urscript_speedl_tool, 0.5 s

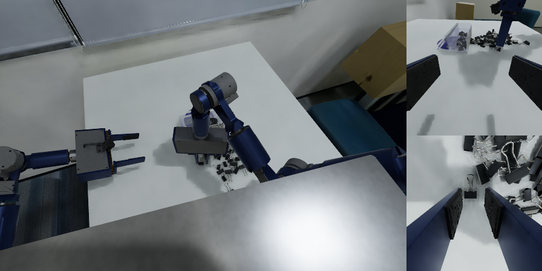R -5 619 282, 1 100 2, 100 -1 -4, 27. L -219 570 302, 87 35 34, 36 0 -93, 86. Base. Head -14 58. Camera 655, 0 85 52, 100 0 0

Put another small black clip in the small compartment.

speedl(in_tool([-0.015, -0.004, 0.008, 0.00, -0.01, 0.03]), a=5) # right
rq_move(178) # right
speedl(in_tool([0.000, 0.000, 0.000, 0.00, 0.00, 0.00]), a=5) # left
rq_move(0) # left
set_base([0.000, 0.000, 0.000])
set_head([0.00, 0.00])
